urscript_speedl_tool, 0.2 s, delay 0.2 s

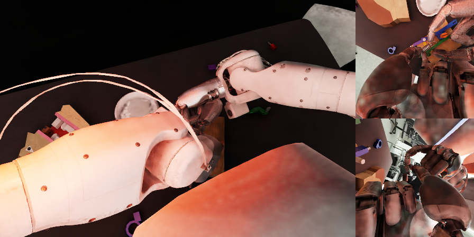R 6 603 186, -30 25 -92, 84 -39 -38, 21, tips -51 -78 196, -47 -106 196, -28 -77 96, -8 -81 89, 9 -88 81. L -1 617 153, -36 82 44, 93 37 8, 2, tips -46 87 188, -46 98 189, -29 79 95, -10 81 92, 9 87 82. Camera 801, 0 93 37, 100 0 0

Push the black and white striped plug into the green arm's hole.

speedl(in_tool([0.000, -0.001, 0.012, 0.00, 0.00, 0.00]), a=5) # right
rq_move(192) # right
set_thumb([0.000, 0.000, 0.000]) # right
set_index([0.000, 0.000, 0.000]) # right
set_middle([0.000, 0.000, 0.000]) # right
set_ring([0.000, 0.000, 0.000]) # right
set_little([0.000, 0.000, 0.000]) # right
speedl(in_tool([0.000, 0.000, 0.000, 0.00, 0.00, 0.00]), a=5) # left
rq_move(255) # left
set_thumb([0.000, 0.000, 0.000]) # left
set_index([0.000, 0.000, 0.000]) # left
set_middle([0.000, 0.000, 0.000]) # left
set_ring([0.000, 0.000, 0.000]) # left
set_little([0.000, 0.000, 0.000]) # left
